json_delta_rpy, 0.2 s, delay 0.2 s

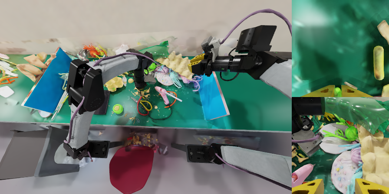R 380 -196 225, 47 74 -48, 84 -55 -1, 29. L 377 56 14, -2 1 -100, -96 -27 1, 5. Camera 57 -3 550, 42 3 -91, 4 -100 -2

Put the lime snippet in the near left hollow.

{"right": {"grip": 0.31}, "left": {"position": {"x": -0.1, "y": -0.1, "z": -0.7}, "grip": 0.00}}
